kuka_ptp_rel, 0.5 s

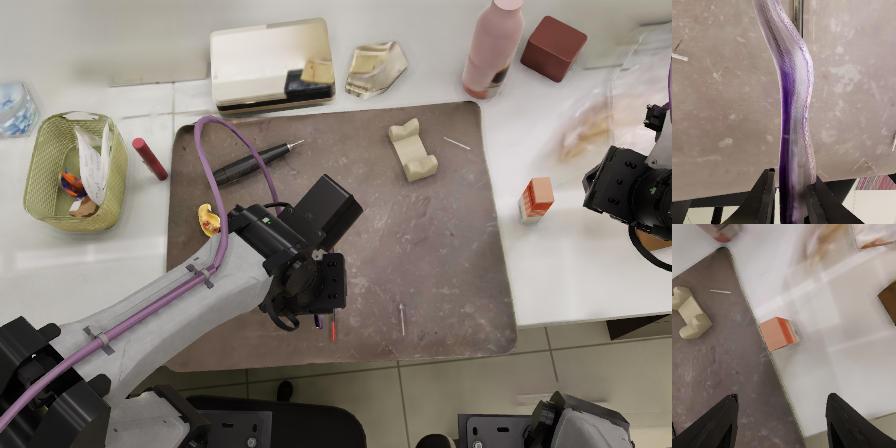R joints -19 68 63 -58 -15 6, 275 -278 216, 48 10 -87, -29 -92 -27, 46. L joints -40 82 48 -50 5 -42, 180 62 81, 3 -13 -99, 3 -99 13, 14. Camera -3 -5 861, 34 5 -94, 2 -100 -5

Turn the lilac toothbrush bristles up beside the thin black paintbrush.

R: PTP_REL {A1 -4.74, A2 -1.29, A3 2.76, A4 -11.21, A5 6.83, A6 -5.97}
R: GRIP(45.7)
L: PTP_REL {A1 0.50, A2 5.45, A3 -5.97, A4 11.41, A5 0.52, A6 0.52}
L: GRIP(0.5)
